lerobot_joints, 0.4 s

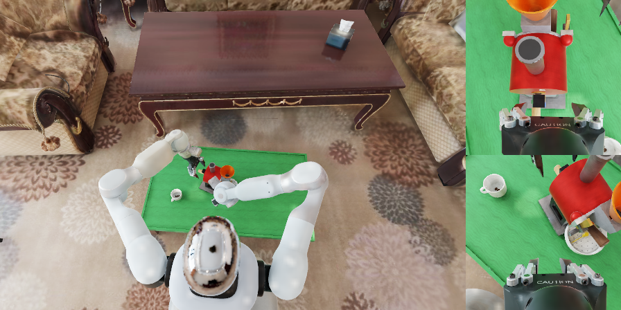R joints 43 73 -90 112 144 -25 50, 387 45 372, 24 14 -96, 67 -74 5, 39. L joints -22 -50 65 -70 -17 8 72, 549 162 356, -7 -30 -95, -95 32 -4, 79. Camera -85 -34 1651, 51 2 -86, 8 -100 2
{"right_j1.pos": 42.8, "right_j2.pos": 73.0, "right_j3.pos": -89.5, "right_j4.pos": 112.0, "right_j5.pos": 143.6, "right_j6.pos": -25.2, "right_j7.pos": 50.4, "right_grip.pos": 38, "left_j1.pos": -22.3, "left_j2.pos": -50.2, "left_j3.pos": 64.6, "left_j4.pos": -70.4, "left_j5.pos": -16.8, "left_j6.pos": 7.6, "left_j7.pos": 71.7, "left_grip.pos": 78}

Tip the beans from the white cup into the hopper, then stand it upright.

{"right_j1.pos": 42.8, "right_j2.pos": 73.0, "right_j3.pos": -89.5, "right_j4.pos": 112.0, "right_j5.pos": 143.6, "right_j6.pos": -25.2, "right_j7.pos": 50.4, "right_grip.pos": 39, "left_j1.pos": -26.7, "left_j2.pos": -49.0, "left_j3.pos": 67.0, "left_j4.pos": -71.1, "left_j5.pos": -19.4, "left_j6.pos": 7.4, "left_j7.pos": 73.2, "left_grip.pos": 78}
